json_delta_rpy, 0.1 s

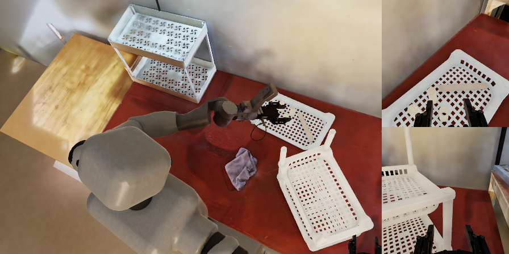R 282 -518 125, 91 40 -9, 41 -91 0, 52. L 564 -104 95, 62 -60 -51, -68 -74 4, 51. Camera 0 -347 1240, 25 41 -88, 57 -80 -20

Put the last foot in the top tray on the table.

{"left": {"position": {"x": -4.7, "y": -1.6, "z": 6.0}, "rotation": {"roll": -3.5, "pitch": 0.4, "yaw": -0.4}, "grip": 0.75}}
